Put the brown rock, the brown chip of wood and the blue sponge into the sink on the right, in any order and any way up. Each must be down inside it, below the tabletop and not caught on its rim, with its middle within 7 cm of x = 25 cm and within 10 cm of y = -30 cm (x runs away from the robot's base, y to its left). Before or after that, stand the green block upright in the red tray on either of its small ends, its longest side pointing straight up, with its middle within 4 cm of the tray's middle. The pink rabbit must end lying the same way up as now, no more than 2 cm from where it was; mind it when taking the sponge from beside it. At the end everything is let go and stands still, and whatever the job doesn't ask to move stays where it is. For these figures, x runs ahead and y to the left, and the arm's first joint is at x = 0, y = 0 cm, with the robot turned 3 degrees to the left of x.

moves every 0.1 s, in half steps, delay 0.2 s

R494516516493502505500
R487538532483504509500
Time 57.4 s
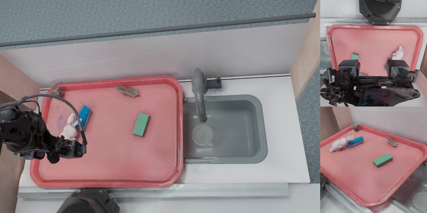C564 R426609282500600502400500499045

R480560555475506510500
R474576573472510510500
R467588584472512507500
R465592589475514507500
R462598590480516504500
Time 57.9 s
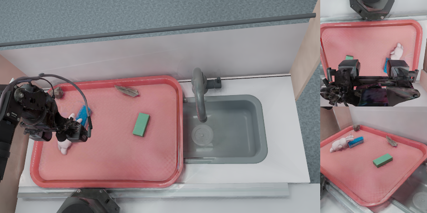C564 R422621296494599487400495508045

R463600591486518498500
R463598591491518495500
R466598591497520492500
R472596569500516492500
R477592552500512494500
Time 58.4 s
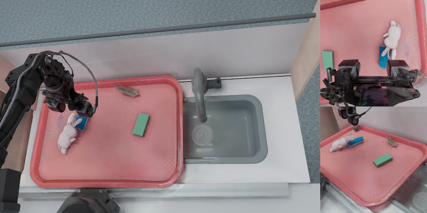C564 R413643321492598481404498526045

R487580520497506497500
R496570499
R501542493
R502522491494502500500
R503514494
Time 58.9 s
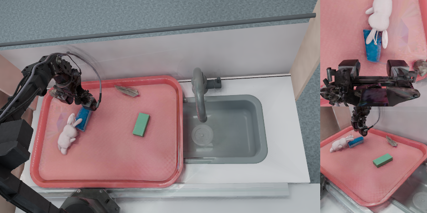C564 R409658328493598482405499531045

R501512496
R501512496
R503512494
R503508497
R503506497
hold
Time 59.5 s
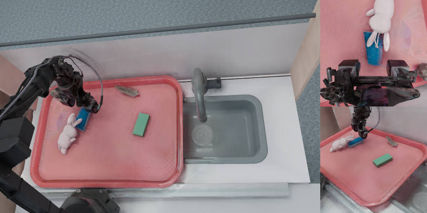C564 R409659328493598481405499531045

hold
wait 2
R499520499499498499500
R497540497499496499500
R494540495
R495532493
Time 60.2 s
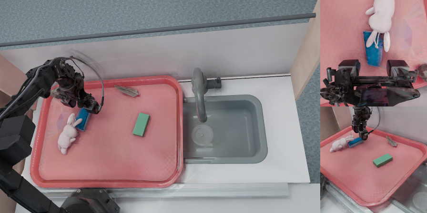C564 R409663328493598481405499532045

R496516496499498501466
R497504497499498501466
R497500500500498500480
R499500499500498500492
R497498500500498500492
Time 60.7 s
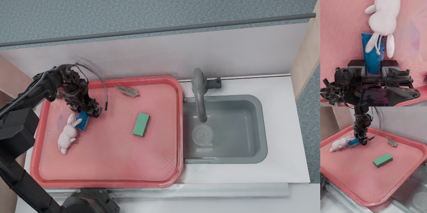C564 R409667327493598480405500531019

R497498500500498500492
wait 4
R524492497
R548480498501500499490
R561474493504504498490
R570462494508508500490
R585456477503518500490
R600454461497528500490
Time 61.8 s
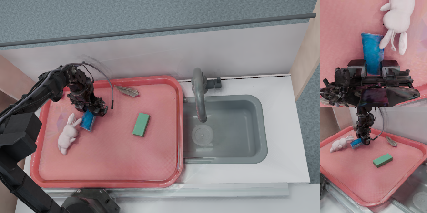C564 R417664326493598483404498529019

R611454444493538502490
R611454434492546503490
R613462427495552506490
R615470424497558506490
R620498425496566507490
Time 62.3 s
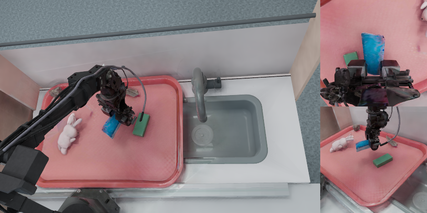C564 R443654314485597481418499557019

R621520432498570509490
R619522438503576508490
R616522443509580508490
R622514452517582505490
R625514457521580503490
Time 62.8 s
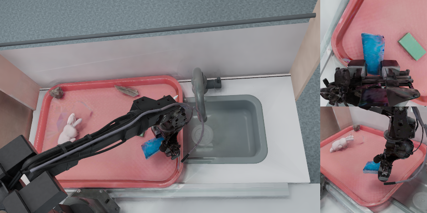C564 R472656298470595494463494593019

R618514474517554494490
R610512492511530485490
R586516524500496479490
R566520549493468475490
R541534562489448476490
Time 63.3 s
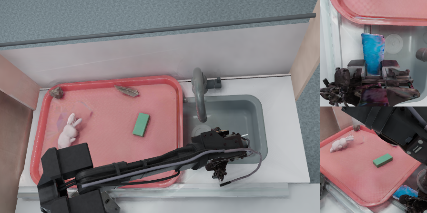C564 R499659294478596517499483598019

R525544568488440481490
R507554552487442491490
R499558540487444496490
R493562526487448499490
R490562520489452501490
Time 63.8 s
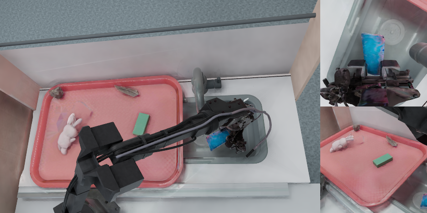C564 R503671307487599497449496586019

R489552512492468503490
R495540506496482502490
R503520503499492499520
R506506500500498497520
R507498501500500497512
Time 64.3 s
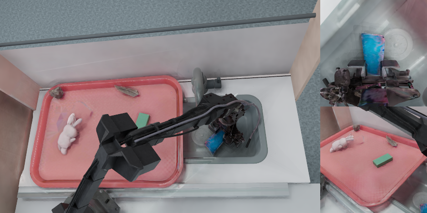C564 R501682309486598488429499570025

R507498501
R504498501
hold
hold
hold
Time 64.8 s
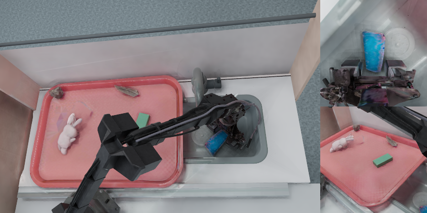C564 R501682309488598488428500570038

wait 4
R517460496504506493500
R532422491505510486500
R539416478503508481500
R538422467501506482500
R531436448501502484500
R527442435499498486500
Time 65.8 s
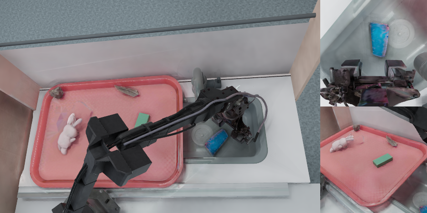C564 R508668307500599490430508571038

R500452432503496494500
R476460435506494503500
R445468447509494508500
R425470464512494508500
R398470499513482509500
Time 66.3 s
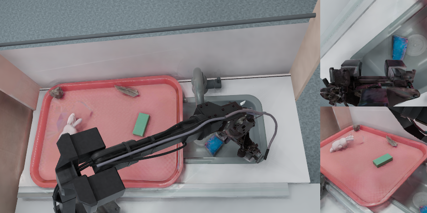C564 R502659292500600491424506565038

R379472526516474509500
R376476550519464509500
R376482568520454508500
R387490583524454506508
R390496595529454504508
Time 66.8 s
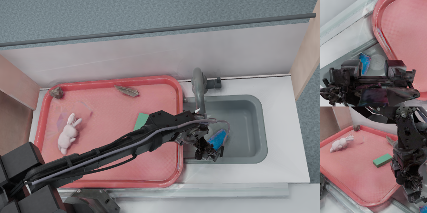C564 R477654298493600502410493544038

R402508605527446500500
R409516612525440496500
R412510612525436490500
R415502609526434486500
R429504587522448488500
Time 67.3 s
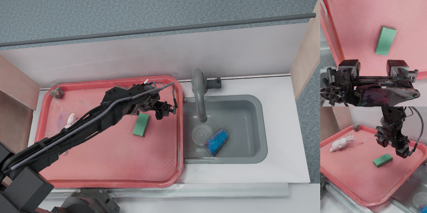C564 R453656323488597519401490492045

R445514561517464491500
R466536526508482497500
R480548504501494501500
R491532495
R495514493
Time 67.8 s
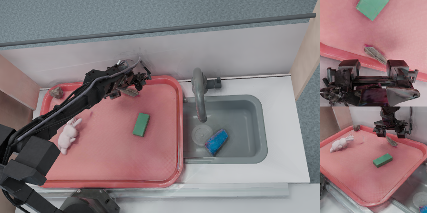C564 R442661337489595530408502461045

hold
hold
R499512499
R499526499
R498528496
R497524494
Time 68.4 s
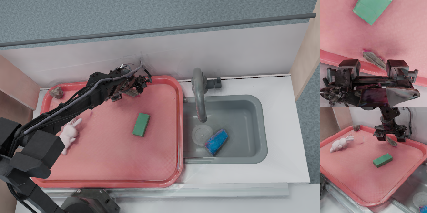C564 R442665337489595530408501461045

R494508492499496499500
R491496486497490497500
R480494477494482495500
R474496469491478495500
R471494466493476496500
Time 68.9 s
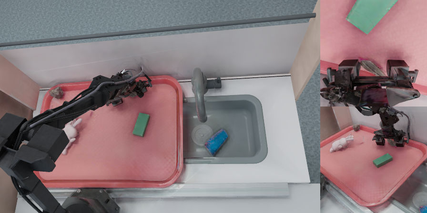C564 R441668334489596526410501457045

R471496466493478496500
R481498497493488499500
R487500526494496500500
R490498532
R490502526496496499500
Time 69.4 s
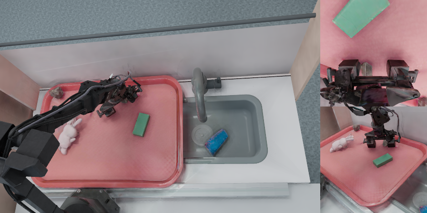C564 R435667331488597519416501445045

R495502512496496499460
R497502503497498500460
R500500497497500500471
R500500497497500500482
R501498499499500501482
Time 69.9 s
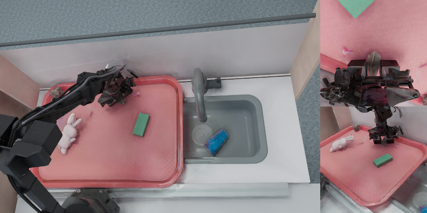C564 R434668335489598518417501444019

R501500499499500501482
hold
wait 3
R511470502504504498490
R520442505510508498490
R539442481504524501490
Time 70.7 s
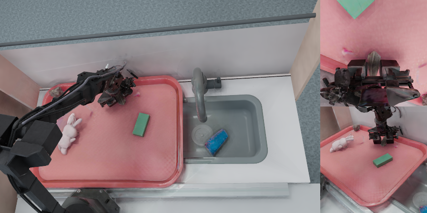C564 R434667334488598516417499444019

R557450458496538504490
R584464431489554506490
R601474413483566506490
R609480404483570504490
R608486401486568501490
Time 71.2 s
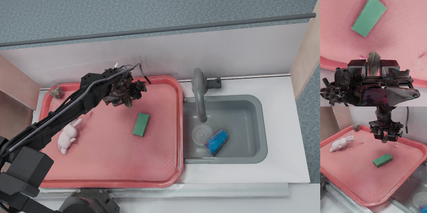C564 R448656324489598515403493477019

R606504401483570504490
R607520403482576508490
R603522410486572506490
R599522417489570503490
R603516440493556496490
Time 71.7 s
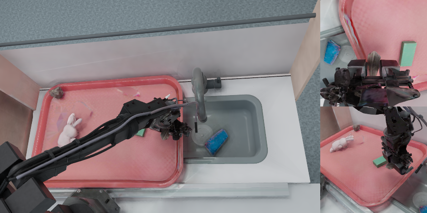C564 R473658302491599506409489540019

R608516455492542490490
R604520481492532488490
R598522500492522488490
R574532529494514492490
R555538547496512496490
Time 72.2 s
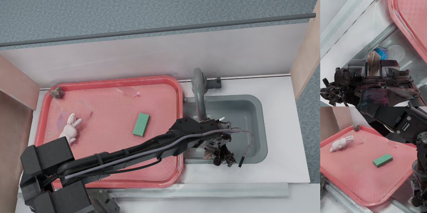C564 R499662295500600502429499571019

R534544552494510500490
R518546554497510503490
R505550554499510504490
R501554550499512507490
R499548537500508506490
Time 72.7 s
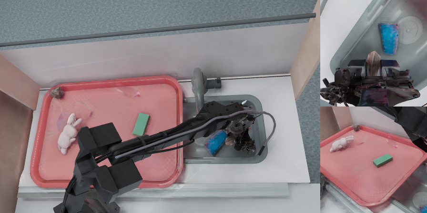C564 R508672306500600499440501580019

R500540527501504501490
R499520516503502500514
R500506508501500499514
R502498507503500497510
R502498507
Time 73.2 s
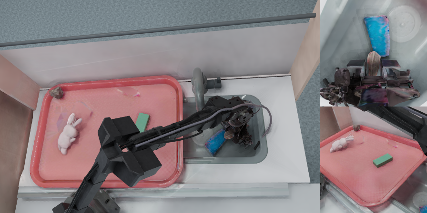C564 R508680310496600497443500582031

R503498506
R502498507
R500498506
hold
hold
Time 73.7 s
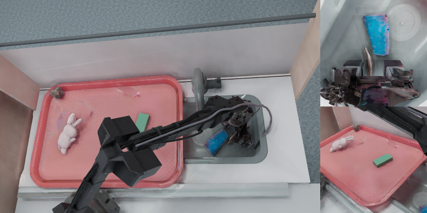C564 R508680311497600498443500582031

hold
hold
R508462485498500496500
R516424471500500492500
R519414461499500489500
R513422453497500492500
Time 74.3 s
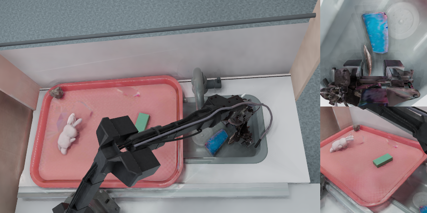C564 R509674312500600500443500582031

R497438432496504502500
R488440424497506506500
R465454425499504513500
R448466429502502518500
R420480451501486525500
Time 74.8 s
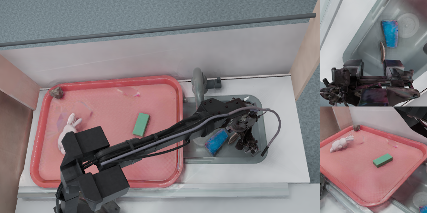C564 R508658298501600499443501582031

R404484472500474527500
R386486494494450522500
R377486507489430515500
R371486526489416512489
R374486532491410510489
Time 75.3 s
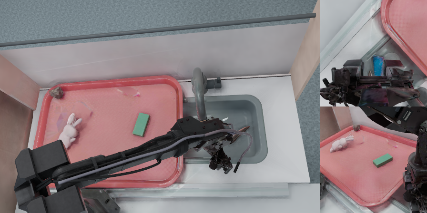C564 R484655292483598494421490560031

R371490535499414513494
R366492538506416517500
R367492539515418516500
R369490540519418515500
R387488527518414501500
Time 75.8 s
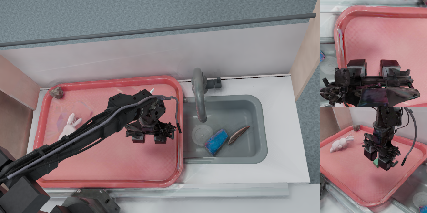C564 R452653301481597484403479487021

R403490517519412491500
R413490513521412486500
R420488511522412485500
R417486514525412487500
R413486516526414492500
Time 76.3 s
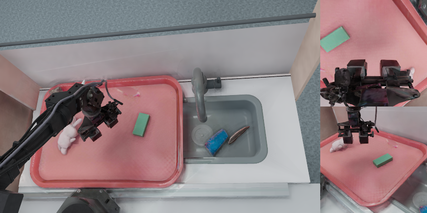C564 R427651307495600492440491421021

R396496525519422506500
R383504531509432517500
R376508544503452532500
R377508556498468544500
R394512572494488551500
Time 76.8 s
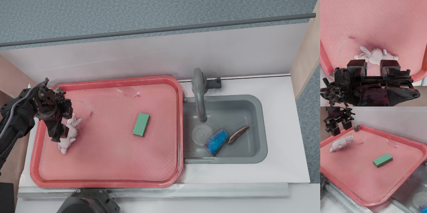C564 R401650313485599504499504400021

R411516584490500556500
R439528577494504546500
R462536566499506534500
R488546535497506519500
R502552510495504506500
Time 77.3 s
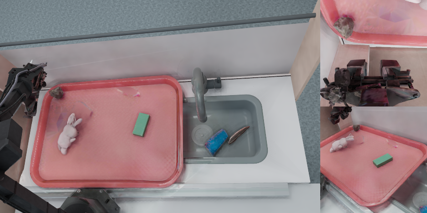C564 R379654331443582501503503400021

R506534503
R507514501
R506504503
R507504501
R506502503
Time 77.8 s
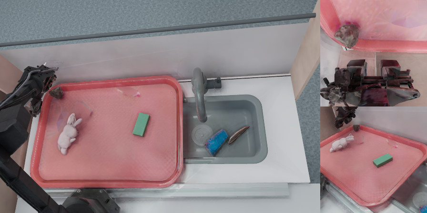C564 R378660333441581500502502400021

R506504503
R506502503
R503502500
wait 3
R493508507
R485516513503498500500
R486518509
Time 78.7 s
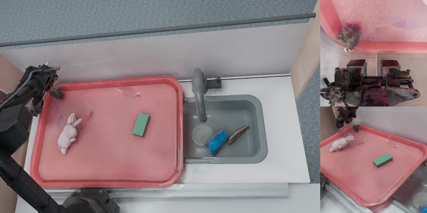C564 R379661333441581500502501400021

R492516503
R507504498
R522494496499504501500
R531492498500518500500
R538496505500528500500
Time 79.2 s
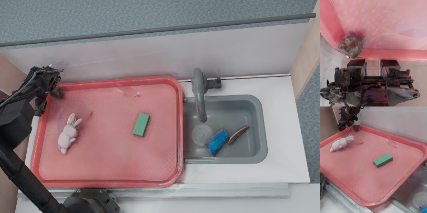C564 R379664335441581501502502400021

R533496505500538500500
R524494506500542500500
R511494499500538500500
R504494496500536500500
R506494497500534500500
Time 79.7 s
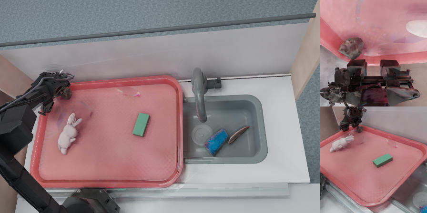C564 R385664336444580519471502404021

R508494500500532500500
R500468500501516501500
R490440502504502501500
R492442500500506494500
R494456495491516492500
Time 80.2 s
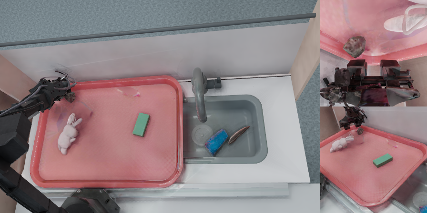C564 R388660337450581532447501415021

R495468493488522489500
R497472494489526488500
R497474500494528489524
R496476504494530492524
R500478506494532489513
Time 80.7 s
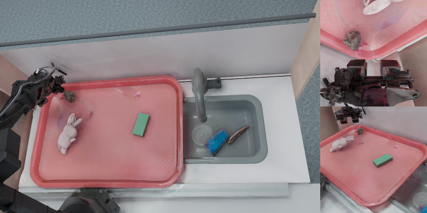C564 R388655334466589529427494432032

R502480504492534488500
R502500507492532488500
R502524504488526486500
R502526507492516490500
R499526510497510494500
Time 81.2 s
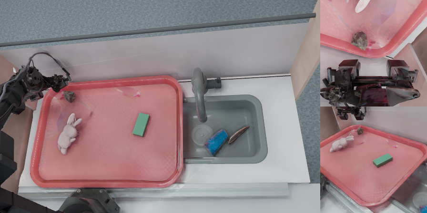C564 R390653338485594532408499461045

R496512507
R493502502
R494496500
R494496500
R493496502
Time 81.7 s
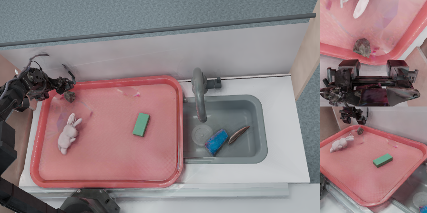C564 R391657338489595529406500466045

R493496502
R494496500
hold
hold
hold
hold
